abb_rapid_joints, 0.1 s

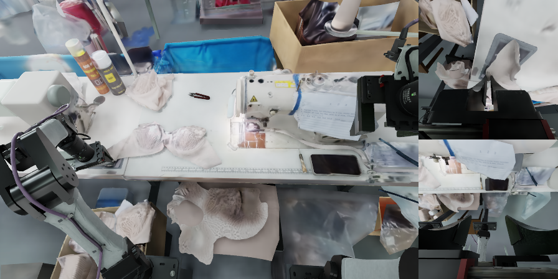R joints -12 86 110 -88 -6 -9, 274 -295 310, 45 2 -89, -2 -100 -3, 87. L joints 37 119 84 -52 1 -74, 333 454 21, 5 2 -100, 93 36 6, 9. Camera -2 3 700, 54 11 -84, 6 -99 -9
T_ROB_R: MoveAbsJ [-11.9,86.4,110.5,-88.2,-6.1,-9.1], vmax, fine, tool0;
T_ROB_R: g_MoveTo 87.0;
T_ROB_L: MoveAbsJ [36.9,119.4,84.3,-51.7,0.6,-74.4], vmax, fine, tool0;
T_ROB_L: g_MoveTo 8.7;

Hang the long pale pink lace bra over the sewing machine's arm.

T_ROB_L: MoveAbsJ [38.1,111.9,85.0,-55.1,4.5,-63.1], vmax, fine, tool0;
T_ROB_L: g_MoveTo 0.0;
